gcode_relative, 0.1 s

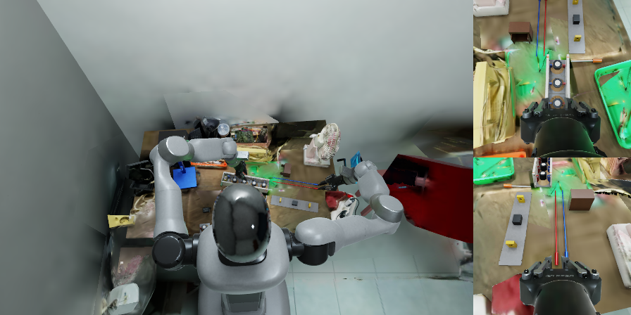R 416 -458 34, 14 55 -83, 97 -25 -1, 20. L 481 -54 93, -7 -32 -94, -97 24 -1, 35. Camera -193 9 1502, 49 -1 -87, -6 -100 -2

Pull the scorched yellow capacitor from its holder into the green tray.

T2 G91 G1 X4.0 Y13.9 Z-0.7 A2.2 B-0.4 C0.3 S35.5
